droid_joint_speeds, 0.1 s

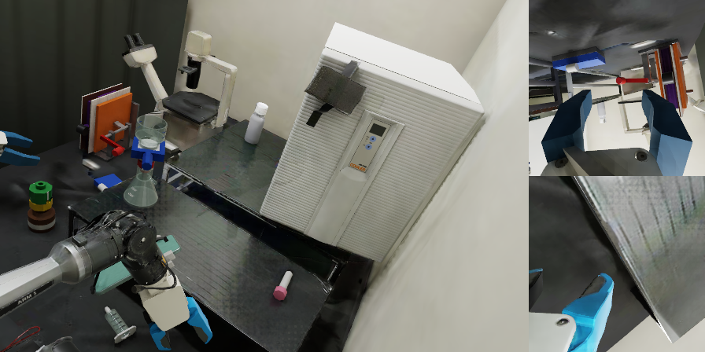R joints -8 47 -41 -14 65 77, 163 -389 126, 27 -33 -91, 73 -54 41, 51. L joints 40 68 -27 -87 51 87, 368 266 134, 85 -34 -40, 43 89 14, 60. Camera -253 -536 786, 83 21 -51, 40 -87 29

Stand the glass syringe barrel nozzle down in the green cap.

[-0.27, 0.25, 0.13, 1.07, 0.08, -0.94, 0.58, 0.00, 0.00, 0.00, 0.00, 0.00, 0.00, 0.50]
